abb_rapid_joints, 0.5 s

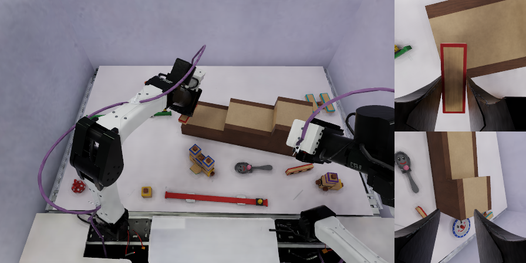R joints 17 44 72 -66 -18 -59, 185 -226 305, 64 51 -57, 75 -28 60, 45. L joints -30 107 89 -39 -1 -3, 395 84 128, 49 -26 -84, -45 -89 2, 31. Camera -110 32 836, 51 2 -86, 1 -100 -2
T_ROB_R: MoveAbsJ [17.3,44.0,72.3,-65.5,-17.8,-59.2], vmax, fine, tool0;
T_ROB_R: g_MoveTo 45.3;
T_ROB_L: MoveAbsJ [-30.3,106.6,89.2,-38.9,-0.9,-3.0], vmax, fine, tool0;
T_ROB_L: g_MoveTo 31.1;

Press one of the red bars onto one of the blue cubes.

T_ROB_R: g_MoveTo 46.0;
T_ROB_L: MoveAbsJ [-39.7,90.7,77.0,-41.0,-0.3,-1.3], vmax, fine, tool0;
T_ROB_L: g_MoveTo 0.0;
